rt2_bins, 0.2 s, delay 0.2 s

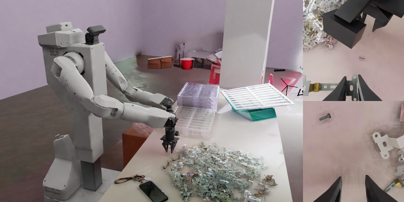R 686 -144 28, 0 -1 -100, 99 -14 0, 31. L 661 -2 88, 31 -65 -69, -90 -44 1, 15. Base. Camera 1059 -1595 912, -30 89 -34, 95 32 0

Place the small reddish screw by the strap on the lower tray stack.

0 130 128 130 128 126 128 167 126 149 137 127 127 119 255 128 128 128
